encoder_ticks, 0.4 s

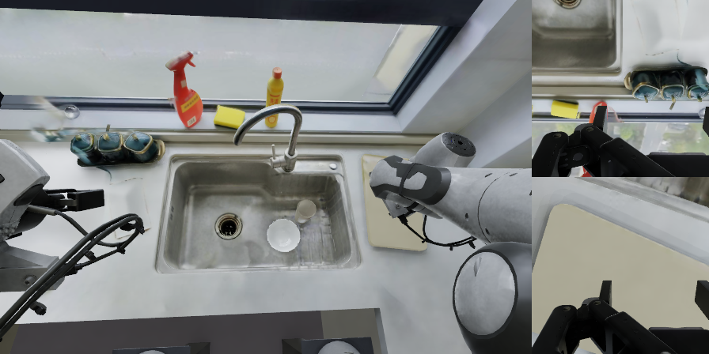R joints -7 8 -15 -141 3 150 47, 450 -445 90, 2 -2 -100, 96 29 1, 80. L joints 4 -62 7 -159 2 126 7, 351 306 397, 48 -1 -88, 1 100 0, 89. Camera 151 1 867, 45 -8 -89, -4 -100 7
1966,2142,1874,447,2081,3759,2582,80,2091,1341,2130,234,2075,3479,2127,89

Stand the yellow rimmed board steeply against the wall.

1874,2295,1825,663,2174,3659,2631,80,2091,1341,2130,234,2075,3479,2127,89
